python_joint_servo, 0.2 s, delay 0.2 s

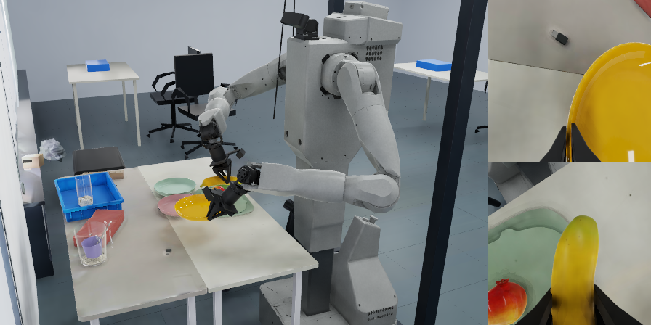R joints -55 -40 79 108 9 -4 86, 405 -34 158, -30 16 -94, 50 87 -1, 31. L joints 4 44 -26 -112 95 32 -44, 550 198 123, 60 -28 -75, 8 -91 40, 4. Camera 985 1688 892, -33 -88 -34, -94 35 0
right.servo_j([-0.964, -0.703, 1.376, 1.886, 0.159, -0.072, 1.496])
right.gripper.move(0.031)
left.servo_j([0.075, 0.771, -0.448, -1.954, 1.663, 0.557, -0.769])
left.gripper.move(0.004)

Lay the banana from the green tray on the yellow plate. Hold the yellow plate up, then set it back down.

right.servo_j([-1.078, -0.538, 1.449, 1.688, 0.100, 0.065, 1.512])
right.gripper.move(0.000)
left.gripper.move(0.000)
